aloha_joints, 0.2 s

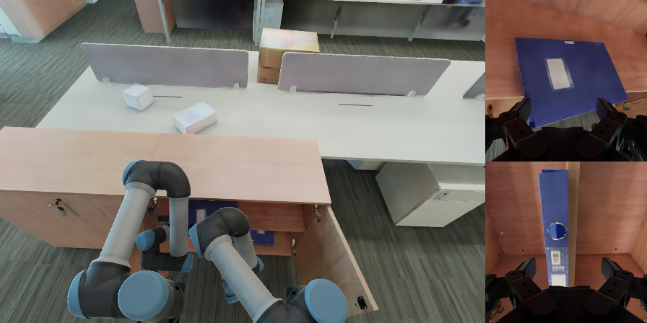R joints -141 15 96 -110 111 -89, 358 99 408, 95 31 -2, -2 0 -100, 85. L joints -181 0 130 -259 -112 -7, 395 284 568, 57 -39 -72, -15 -91 37, 85. Camera -102 -4 1757, 63 0 -78, 3 -100 3
[-3.159, 0.002, 2.262, -4.513, -1.963, -0.121, 1.00, -2.462, 0.253, 1.683, -1.911, 1.937, -1.555, 1.00]

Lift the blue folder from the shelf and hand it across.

[-3.142, 0.004, 2.272, -4.523, -1.982, -0.122, 1.00, -2.443, 0.223, 1.712, -1.936, 1.951, -1.568, 1.00]
